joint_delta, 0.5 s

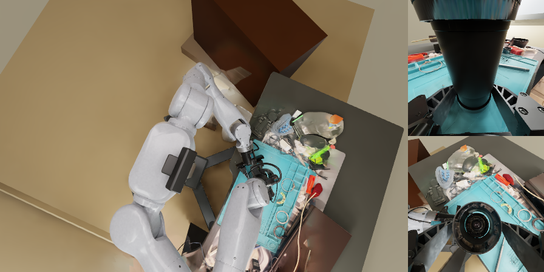R joints 18 -67 -20 -117 141 26 -46, 364 97 192, 36 36 -86, 71 -70 0, 76. L joints 112 -47 -72 -109 -24 4 -18, 362 96 23, 65 -66 -38, -71 -71 1, 59. Camera 120 14 1039, -7 17 -98, 92 39 0

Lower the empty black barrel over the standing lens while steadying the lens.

R496501496498495498501483 L500500500500500500500486
